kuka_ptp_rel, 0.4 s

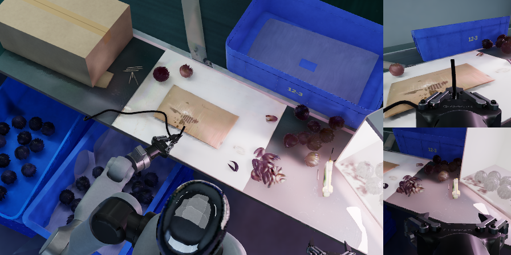R joints -121 72 72 136 20 -32 -37, 303 -346 169, 79 20 -58, 27 -96 3, 102. L joints 93 -61 -39 -98 -16 -1 25, 487 282 60, 88 -39 -29, -44 -89 -13, 7. Camera -248 -109 1720, 42 20 -89, 42 -91 0

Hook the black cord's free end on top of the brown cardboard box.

L: PTP_REL {A1 3.89, A2 -2.17, A3 -10.16, A4 -8.68, A5 -15.96, A6 11.35, A7 2.07}
L: GRIP(0.0)
